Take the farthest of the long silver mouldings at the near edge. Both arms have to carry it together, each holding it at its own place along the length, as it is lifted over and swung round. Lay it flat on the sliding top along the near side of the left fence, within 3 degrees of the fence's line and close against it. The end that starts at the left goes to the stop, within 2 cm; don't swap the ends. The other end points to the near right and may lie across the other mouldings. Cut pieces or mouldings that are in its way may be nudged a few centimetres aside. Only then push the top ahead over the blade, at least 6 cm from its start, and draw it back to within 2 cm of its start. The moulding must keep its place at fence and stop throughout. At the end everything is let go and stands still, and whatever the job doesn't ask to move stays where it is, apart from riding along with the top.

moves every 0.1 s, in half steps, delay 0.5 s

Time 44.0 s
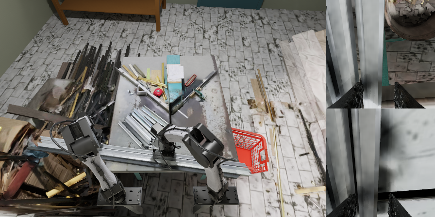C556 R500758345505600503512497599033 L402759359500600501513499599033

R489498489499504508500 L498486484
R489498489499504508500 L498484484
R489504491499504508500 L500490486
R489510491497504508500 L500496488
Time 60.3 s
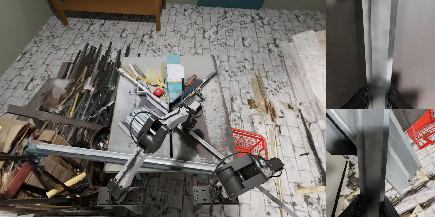C556 R604755311517598512568480570020 L532757380513598512568482571019

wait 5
R496500499500502502540 L498502498498502502540
R496500499500502502540 L498500498498502502540
R500500498498500500533 L498500498500502502532
R515496494495498493500
R519496494495496491500 L502494502
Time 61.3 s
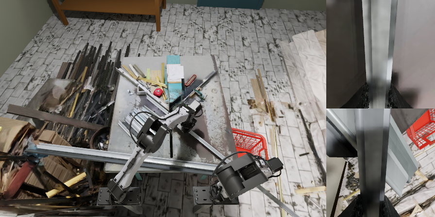C556 R604755311517598512568479570020 L532757380514598512568482571019

R519496494495496491500 L502494502
R517496494495496491500 L502494502
R517496494495496491500 L502494502
R515486496497496492500 L502490502
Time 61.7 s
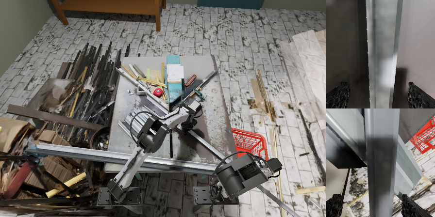C556 R601755312513598514571481568060 L532757380513598512568482571060

R512474498499498494500 L502486500
R506448503 L500474500
R499424504502500498500 L498462500
R491414523505502507500 L494450497
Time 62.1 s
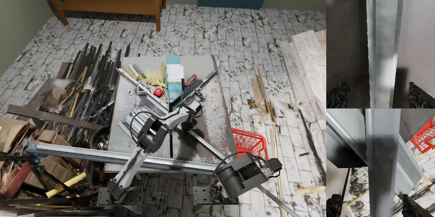C556 R601756311513598513570481568060 L532757380513598512568482571060

R477418535506504515500 L493440495
R467440538505506521500 L493436495
R459454551511510526486 L493424495
R457462567516514530486 L495410495504500497500
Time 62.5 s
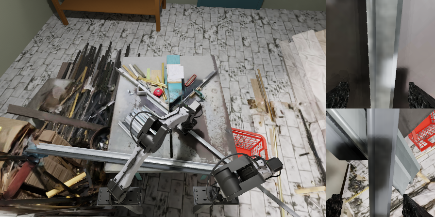C556 R603750311517598514569478569060 L532757380513598512569482571060

R457464585520514531492 L493402495506502497500
R468476564517514526500 L494414497506502497500
R465484566519514527500 L489416495506502499500
R462490574521516527500 L483416490506502501500
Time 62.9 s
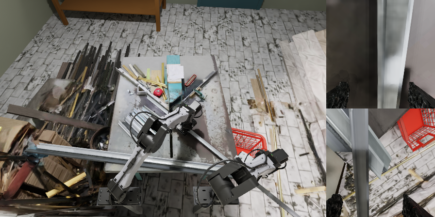C556 R602740317514598515569480570055 L531757378511599509569485571060

R460488594523514527500 L478412485508504503500
R472486579521514523500 L479418489508504501500
R479488584524516519500 L470422484507504505500
R480490592528516518500 L459430477507506511500
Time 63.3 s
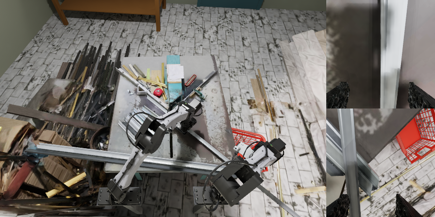C556 R598736326506598521573481566047 L530751377511599510570485570060

R474494610532514520500 L451432470506506515500
R482490594528512516500 L457438474506506513500
R484490597530514516500 L455434476509506511500
R481488602530514516500 L451434474509508511500
